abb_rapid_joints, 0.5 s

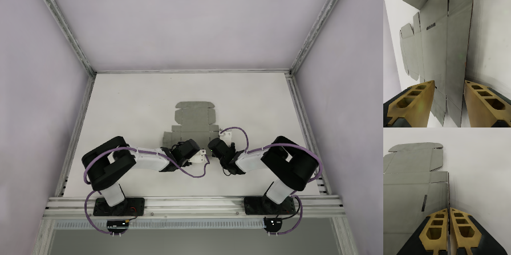R joints 48 94 26 17 34 37, 281 -129 24, 76 2 -65, -1 -100 -3, 1. L joints -59 98 41 1 -22 42, 244 28 28, 58 -23 -78, -80 -1 -60, 48. Camera -157 11 955, 49 0 -87, -1 -100 0
T_ROB_R: MoveAbsJ [47.9,94.1,26.0,16.9,33.9,37.4], vmax, fine, tool0;
T_ROB_R: g_MoveTo 0.6;
T_ROB_L: MoveAbsJ [-58.6,98.1,40.7,0.7,-22.1,41.7], vmax, fine, tool0;
T_ROB_L: g_MoveTo 48.4;

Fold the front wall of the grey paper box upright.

T_ROB_R: MoveAbsJ [51.8,100.9,18.3,37.9,41.2,34.8], vmax, fine, tool0;
T_ROB_R: g_MoveTo 0.0;
T_ROB_L: MoveAbsJ [-58.4,98.1,40.2,1.7,-23.2,42.0], vmax, fine, tool0;
